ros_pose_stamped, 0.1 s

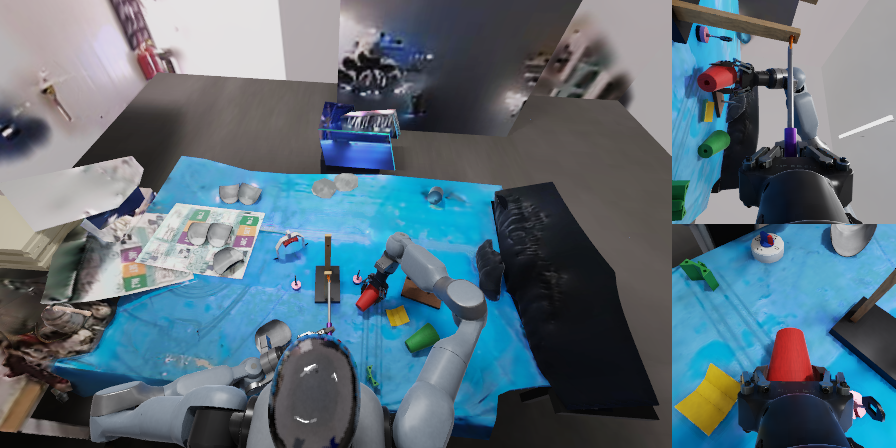R 495 -159 47, -34 29 -89, 64 76 0, 68. L 294 -16 224, 47 -86 21, -1 23 97, 19. Camera -56 -20 1242, 62 1 -79, 6 -100 3
right_pose: {position: {x: 0.4948, y: -0.1590, z: 0.0465}, orientation: {x: -0.334, y: -0.914, z: -0.078, w: 0.216}}
right_gripper: {position: 0.0681}
left_pose: {position: {x: 0.2943, y: -0.0158, z: 0.2244}, orientation: {x: 0.599, y: 0.185, z: 0.154, w: 0.764}}
left_gripper: {position: 0.0193}

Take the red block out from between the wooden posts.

right_pose: {position: {x: 0.4956, y: -0.1588, z: 0.0389}, orientation: {x: -0.335, y: -0.915, z: -0.077, w: 0.211}}
right_gripper: {position: 0.0570}
left_pose: {position: {x: 0.2942, y: -0.0158, z: 0.2242}, orientation: {x: 0.599, y: 0.185, z: 0.154, w: 0.764}}
left_gripper: {position: 0.0064}
